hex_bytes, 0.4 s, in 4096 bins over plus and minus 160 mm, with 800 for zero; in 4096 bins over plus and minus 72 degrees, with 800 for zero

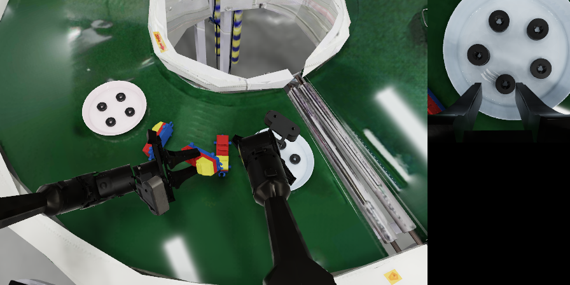R 115 702 274, 19 95 27, 77 3 -64, 37. L -41 626 252, 92 13 36, -10 -84 54, 31. Camera 748, -1 90 43, 100 1 0

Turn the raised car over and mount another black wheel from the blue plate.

7F97FA8088037FE7F792781E8127F581D7EBB8AFFF
